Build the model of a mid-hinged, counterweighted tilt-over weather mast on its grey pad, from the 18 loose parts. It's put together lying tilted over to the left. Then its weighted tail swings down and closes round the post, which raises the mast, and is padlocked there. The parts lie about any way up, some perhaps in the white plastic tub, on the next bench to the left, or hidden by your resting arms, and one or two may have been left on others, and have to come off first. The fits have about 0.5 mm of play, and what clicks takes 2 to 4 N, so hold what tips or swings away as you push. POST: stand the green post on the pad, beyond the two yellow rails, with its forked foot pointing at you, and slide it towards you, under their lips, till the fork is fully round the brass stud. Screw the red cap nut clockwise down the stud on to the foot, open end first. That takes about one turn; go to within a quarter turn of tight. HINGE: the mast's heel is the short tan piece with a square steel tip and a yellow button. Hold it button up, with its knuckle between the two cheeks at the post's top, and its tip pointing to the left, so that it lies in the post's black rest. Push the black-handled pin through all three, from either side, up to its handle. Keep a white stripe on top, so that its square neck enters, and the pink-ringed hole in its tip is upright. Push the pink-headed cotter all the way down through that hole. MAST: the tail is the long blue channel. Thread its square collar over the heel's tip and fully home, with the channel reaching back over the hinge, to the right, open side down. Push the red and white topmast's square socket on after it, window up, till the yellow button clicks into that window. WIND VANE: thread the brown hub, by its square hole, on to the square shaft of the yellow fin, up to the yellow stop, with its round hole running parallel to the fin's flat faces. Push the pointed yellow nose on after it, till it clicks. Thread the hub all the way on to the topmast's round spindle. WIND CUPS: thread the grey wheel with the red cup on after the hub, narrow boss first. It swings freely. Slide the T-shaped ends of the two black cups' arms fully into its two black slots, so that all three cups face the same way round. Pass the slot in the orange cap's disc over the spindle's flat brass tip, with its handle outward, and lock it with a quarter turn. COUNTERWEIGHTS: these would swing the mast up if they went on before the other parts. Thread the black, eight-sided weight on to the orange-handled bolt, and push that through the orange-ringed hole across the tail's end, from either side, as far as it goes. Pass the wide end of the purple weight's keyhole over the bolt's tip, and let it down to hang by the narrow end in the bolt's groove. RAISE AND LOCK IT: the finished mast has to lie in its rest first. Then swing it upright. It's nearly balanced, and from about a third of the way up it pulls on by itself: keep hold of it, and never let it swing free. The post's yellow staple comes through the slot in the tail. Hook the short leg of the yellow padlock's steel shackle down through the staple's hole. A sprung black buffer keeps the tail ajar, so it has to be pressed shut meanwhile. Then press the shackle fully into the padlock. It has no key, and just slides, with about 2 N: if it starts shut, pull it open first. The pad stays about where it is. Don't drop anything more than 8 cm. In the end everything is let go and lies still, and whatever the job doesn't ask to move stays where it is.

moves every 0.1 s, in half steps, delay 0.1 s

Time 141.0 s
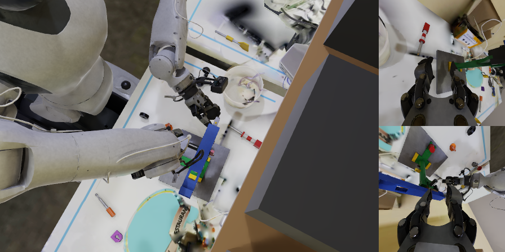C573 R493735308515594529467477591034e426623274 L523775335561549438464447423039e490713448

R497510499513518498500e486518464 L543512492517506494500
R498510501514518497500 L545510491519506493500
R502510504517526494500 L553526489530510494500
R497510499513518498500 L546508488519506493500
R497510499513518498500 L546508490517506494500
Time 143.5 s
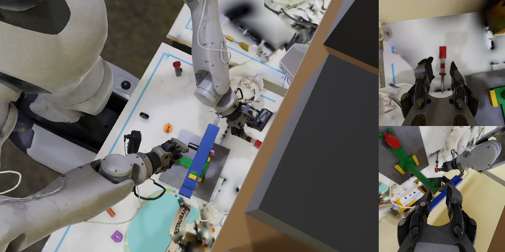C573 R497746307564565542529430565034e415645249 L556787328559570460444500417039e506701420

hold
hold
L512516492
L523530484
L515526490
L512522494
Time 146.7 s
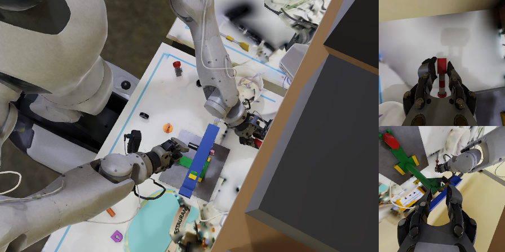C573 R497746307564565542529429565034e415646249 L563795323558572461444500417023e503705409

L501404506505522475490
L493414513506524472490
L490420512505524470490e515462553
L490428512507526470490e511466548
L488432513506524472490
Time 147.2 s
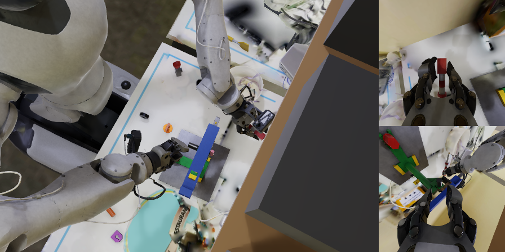C573 R497746307564565542529429565034e415646249 L560777327564561453431518430023e509695421

L488436513505524470490
L489438510506524468490
L488446511506522468490
L487448509504522469490
L485454510504524469490
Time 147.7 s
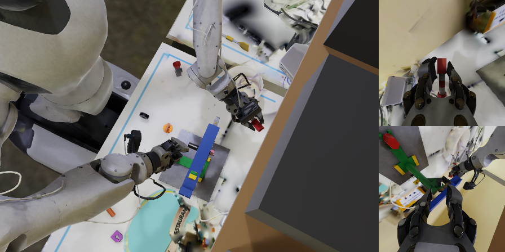C573 R497746307564565542529429565034e415646249 L556764331567547443426541447023e510687430

L485454510506522468490e497484530
L482454509506520468490e496488531
L479456508504520469490
L478458509504522469490
L479454508504520469490
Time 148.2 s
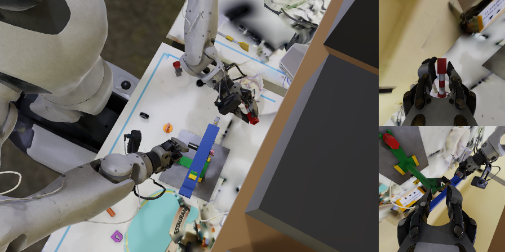C573 R497746307564565542529429565034e415646249 L550754334566532432432564464023e510682437

L479452508505520466490
L477454507505520466490e491490531
L475462508506520468490e489500535
L475470508504518469490
L472478507506520468490
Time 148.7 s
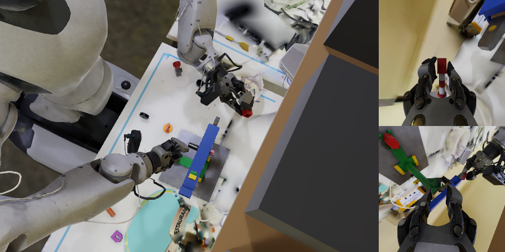C573 R497746307564565542529429565034e415646249 L543745336560517422449584479023e508679442

L472482507506520468490e490506525
L471490508506518468490e486518530
L470498511506516468490
L468504507506518468490
L471508508506520468490e488522520
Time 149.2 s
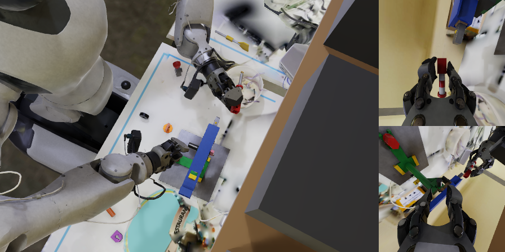C573 R497746307564565542529429565034e415646249 L535743339549506413474596492023e507681447

L470512506507518470490e481528525
L478508509506512472490
L483504502503510480490
L490500494501506488490
L491500487501504493490e489520510
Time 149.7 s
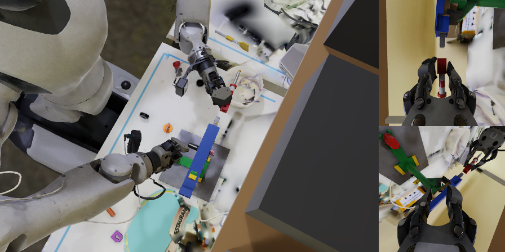C573 R497746307564565542529429565034e415646249 L528746340538501408495600499023e504685449

L491496482500504496490e487522513
L498492487500502496490
L496494488499502494490
L494494488499502494490
L493496486
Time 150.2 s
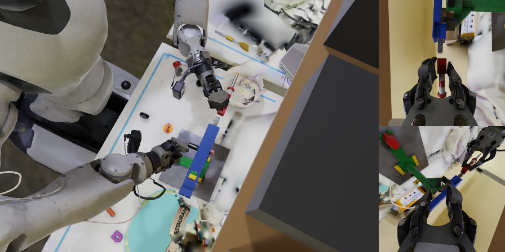C573 R497746307564565542529429565034e415646249 L525747338536501407498600500023e503688450

L499494489e494510505
L501492493e493508508
L504492498
L503492496
L503492496
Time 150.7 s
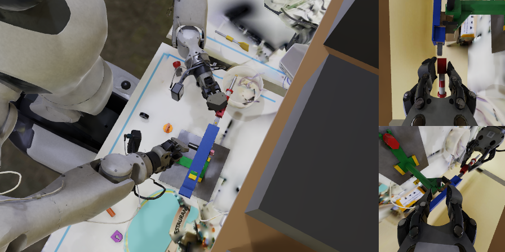C573 R497746307564565542529429565034e415646249 L524747337536500407499600500023e502690451

L503492496
L501494497
L502496499
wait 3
R511510508
R518518513
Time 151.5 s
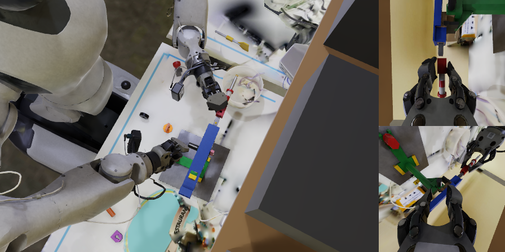C573 R498746308564564542529429564034e416646249 L525747336536500407500600500023e502690451

R521520514
R517518512
R511510508
R508508507
R510508506
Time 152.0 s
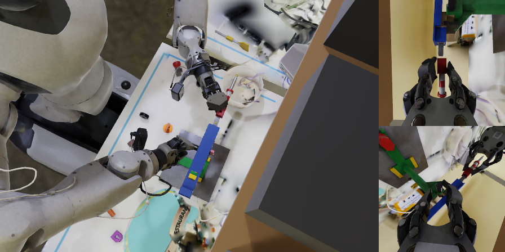C573 R501750310564565542529430565034e421649250 L525747336536500407500600500023e502690451

R511508508
R511508508
R510508506
R510508506
R506504504500498500466
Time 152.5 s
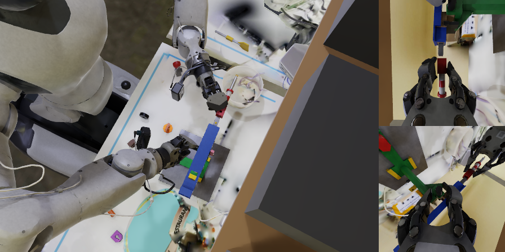C573 R503752311564565542529430565034e424651251 L525747336536500407500600500023e502690451

R504502503500498500466
R503500501499498498480
R503500501499500498485
R503500501500500500485
R501500502500500500485
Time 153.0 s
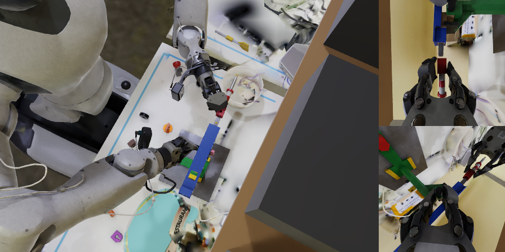C573 R504752312564565542529430565015e425651251 L525747336536500407500600500023e502690451

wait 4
L499496498
L498494496503498501490
L495496494
L493498490
L494500488
